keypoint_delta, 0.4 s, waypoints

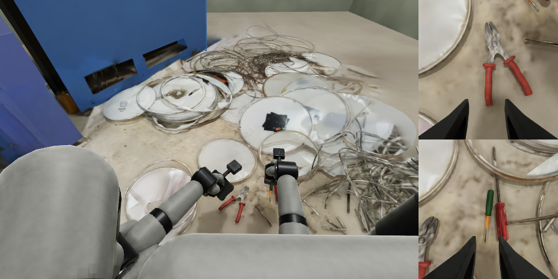R 281 684 445, 19 86 47, 98 -12 -19, 23. L 69 684 396, 40 86 32, 61 1 -79, 35. Base. Camera 845, 0 71 70, 100 0 0

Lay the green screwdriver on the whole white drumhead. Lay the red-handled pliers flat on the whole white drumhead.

R500590500496500501505499500 L501590501498500504504499497 B500500500
